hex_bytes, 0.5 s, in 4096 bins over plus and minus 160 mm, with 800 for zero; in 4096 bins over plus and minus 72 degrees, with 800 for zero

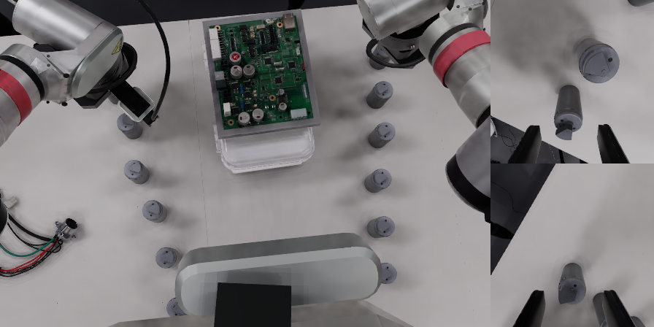R 251 855 366, 18 97 15, 63 0 -77, 54. L -234 858 299, -7 100 7, -66 0 -75, 54. Camera 944, 0 98 18, 100 0 0

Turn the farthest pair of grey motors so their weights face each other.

7EB7F88978148647B260C7F680089E8167DA8D961A
